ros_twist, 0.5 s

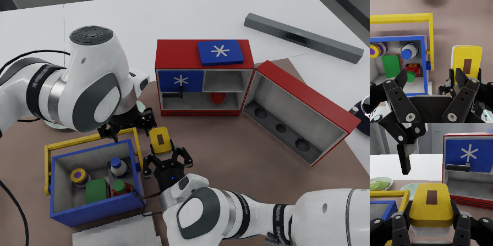R 480 -4 199, 97 6 -22, 5 -100 -3, 57. L 500 73 247, 0 -1 -100, 0 -100 1, 85. Camera 135 9 834, 54 -13 -83, -23 -97 0

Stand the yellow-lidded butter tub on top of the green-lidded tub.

right_twist: {linear: {x: 0.000, y: 0.000, z: 0.001}, angular: {x: -0.01, y: -0.01, z: -0.01}}
right_gripper: {position: 0.016}
left_twist: {linear: {x: 0.000, y: 0.000, z: 0.000}, angular: {x: 0.00, y: 0.00, z: 0.00}}
left_gripper: {position: 0.084}
